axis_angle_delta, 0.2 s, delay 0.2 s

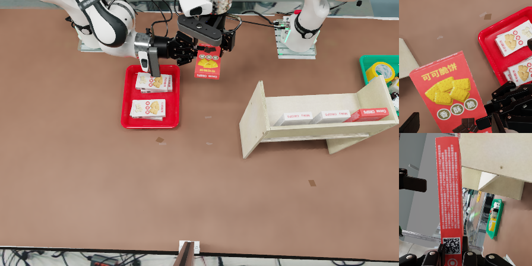R 322 20 337, 10 100 0, 21 -2 -98, 22. L 367 44 403, 5 -4 -100, -45 -89 1, 89. Camera 866 21 1045, -32 0 -95, -2 100 1

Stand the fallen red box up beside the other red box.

right position: 0.1 0.0 -0.1; rotation: -0.10 -0.99 -0.02 21.2; gripper: 2.1
left position: -1.0 0.6 3.1; rotation: 0.06 0.11 -0.99 18.0
